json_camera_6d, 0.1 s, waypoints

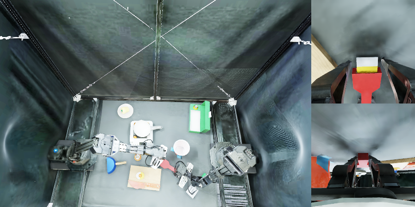R 121 431 1184, -65 -6 76, -53 75 -39, 22. L 24 376 1207, -4 44 90, 50 -77 40, 50. Camera 1263, 3 -43 -90
{"right": {"position": [0.121, 0.431, 1.184], "rotation": [0.548, 0.657, 0.518, -0.530, 0.752, -0.392], "gripper": 0.022}, "left": {"position": [0.024, 0.376, 1.207], "rotation": [-0.866, -0.461, 0.191, 0.498, -0.770, 0.398], "gripper": 0.050}}

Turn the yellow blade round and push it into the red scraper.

{"right": {"position": [0.120, 0.431, 1.184], "rotation": [0.549, 0.652, 0.522, -0.524, 0.756, -0.393], "gripper": 0.000}, "left": {"position": [0.020, 0.370, 1.205], "rotation": [-0.863, -0.463, 0.203, 0.504, -0.768, 0.395], "gripper": 0.050}}
